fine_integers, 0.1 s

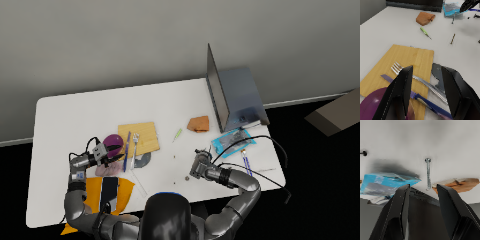R 300 -137 72, 46 -25 -85, 44 90 -2, 31. L 285 235 134, 44 -82 -38, -88 -47 0, 34. Camera 77 -13 1020, 38 0 -93, 3 -100 1
30004,-13700,7195,5764,25383,-1925,3116,28546,23533,13402,19024,-11341,12769,3438

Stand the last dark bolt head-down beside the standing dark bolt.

28116,-15098,9175,4067,25318,-1363,3168,28540,23538,13397,19033,-11356,12755,3456
